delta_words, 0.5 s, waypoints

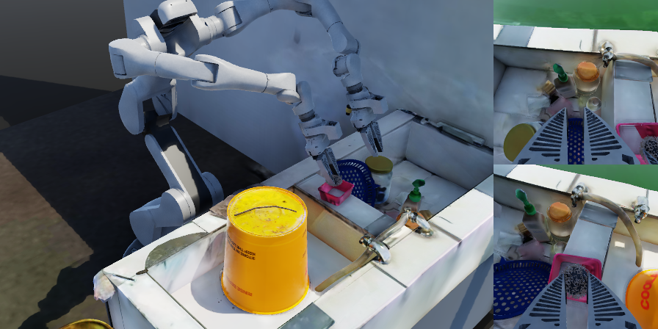R 309 1132 1575, 41 88 -23, -49 0 -87, 39. L 471 1069 1651, 38 89 -24, -64 6 -77, 27. Camera 1218, 0 56 83, 100 0 0

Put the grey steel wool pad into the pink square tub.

R right 10 down 35 near 3 tipaway 0 close 18 L right 0 open 1
